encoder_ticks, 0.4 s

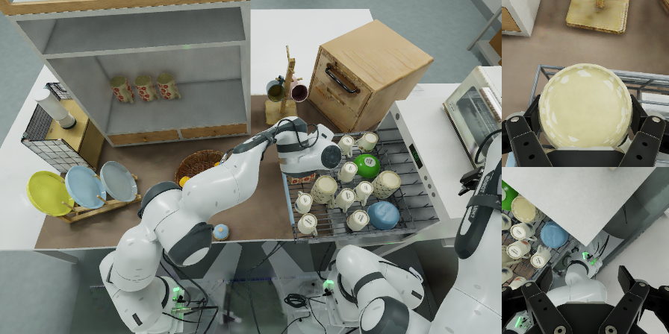R joints -34 -46 -10 -115 -9 69 4, 137 -585 431, -1 0 -100, -73 -68 1, 88. L joints -56 27 -5 -84 46 121 -89, 515 -197 179, 64 10 -76, 17 -99 1, 80. Camera -89 18 1090, 49 -2 -87, -5 -100 0
1664,1520,1929,736,1947,2830,2091,88,1407,2360,1995,1097,2571,3427,1030,80

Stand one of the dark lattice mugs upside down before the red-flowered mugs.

1664,1520,1929,736,1947,2830,2091,88,1408,2346,1989,1124,2556,3395,1060,39
